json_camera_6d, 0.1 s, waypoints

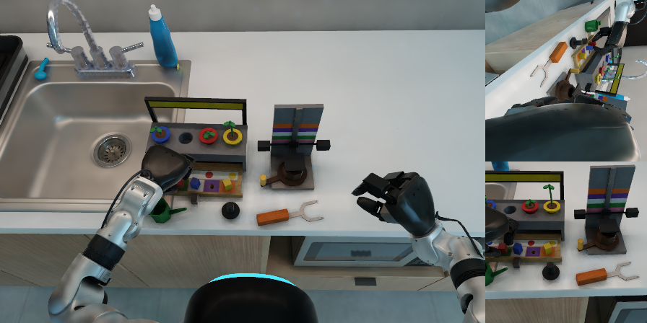R 218 65 654, -78 3 63, -48 -66 -57, 23, tips -43 69 120, -38 99 115, -61 44 48. L -141 44 772, 19 46 87, 66 -71 23, 21, tips 38 73 122, 39 99 116, 60 45 47. Camera 722, -2 -51 -86
{"right": {"position": [0.218, 0.065, 0.654], "rotation": [-0.405, 0.747, -0.527, -0.485, -0.664, -0.569], "gripper": 0.023, "thumb": [-0.043, 0.069, 0.120], "index": [-0.038, 0.099, 0.115], "middle": [-0.061, 0.044, 0.048]}, "left": {"position": [-0.141, 0.044, 0.772], "rotation": [-0.723, -0.534, 0.438, 0.664, -0.711, 0.230], "gripper": 0.021, "thumb": [0.038, 0.073, 0.122], "index": [0.039, 0.099, 0.116], "middle": [0.060, 0.045, 0.047]}}

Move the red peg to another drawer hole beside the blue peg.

{"right": {"position": [0.218, 0.065, 0.654], "rotation": [-0.403, 0.753, -0.521, -0.491, -0.658, -0.571], "gripper": 0.028, "thumb": [-0.043, 0.071, 0.120], "index": [-0.037, 0.098, 0.115], "middle": [-0.061, 0.044, 0.048]}, "left": {"position": [-0.141, 0.048, 0.775], "rotation": [-0.719, -0.541, 0.436, 0.670, -0.705, 0.233], "gripper": 0.006, "thumb": [0.038, 0.073, 0.122], "index": [0.039, 0.100, 0.116], "middle": [0.060, 0.045, 0.047]}}
